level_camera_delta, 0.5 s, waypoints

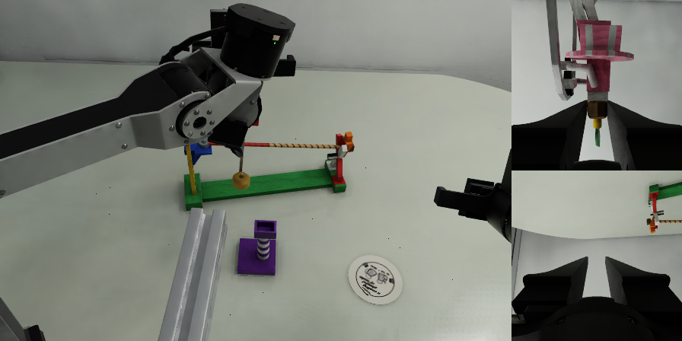R 320 441 356, 18 57 80, -97 0 22, 22. L -42 307 515, -11 19 98, -99 -6 -10, 20. Camera 708, 0 75 67, 100 0 0

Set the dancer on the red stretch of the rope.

R500499501500500500501 L510499557501498499480
